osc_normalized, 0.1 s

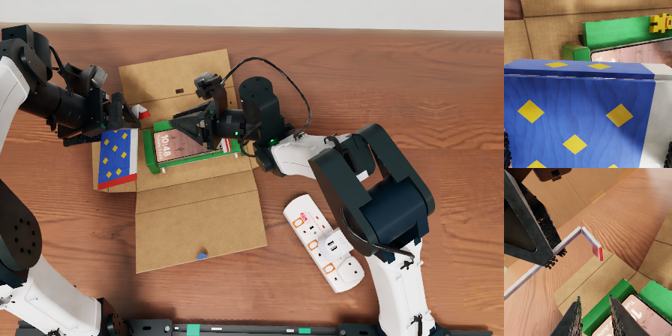R 398 156 143, 15 98 -15, 85 -21 -48, 21. L 373 274 150, 17 -41 -90, 8 -90 43, 91. Camera 43 1 750, 39 1 -92, 2 -100 -1

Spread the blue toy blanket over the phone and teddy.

[0.009, 0.008, 0.000, 0.002, 0.009, 0.000, 0.60, -0.002, -0.004, 0.002, -0.010, -0.002, -0.001, -0.49]
